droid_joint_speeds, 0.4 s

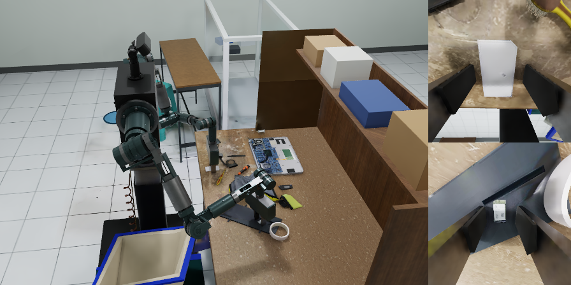R joints -64 61 68 -92 37 99 -6, 492 -350 24, 10 6 -99, 46 -89 -1, 37. L joints -102 -101 154 -96 -7 110 -67, 336 72 14, 0 -1 -100, 0 -100 1, 58. Camera 112 -1552 1294, 12 82 -56, 99 -14 0

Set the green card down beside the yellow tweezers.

[0.00, 0.01, -0.01, 0.03, 0.00, -0.02, -0.02, 0.56, 0.01, -0.01, -0.01, 0.02, 0.02, -0.01, 0.00, 0.28]
